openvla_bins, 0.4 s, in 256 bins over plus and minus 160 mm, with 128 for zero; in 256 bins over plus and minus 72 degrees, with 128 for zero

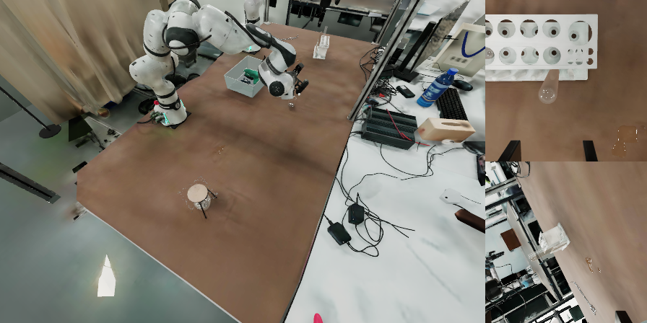R 302 -500 1106, 46 -49 74, -49 55 67, 88. L 603 -1080 1515, -1 61 79, -27 76 -59, 50. Camera 850, -1 -58 -81

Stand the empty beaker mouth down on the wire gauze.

125 156 147 108 155 91 255 128 128 128 128 128 128 145
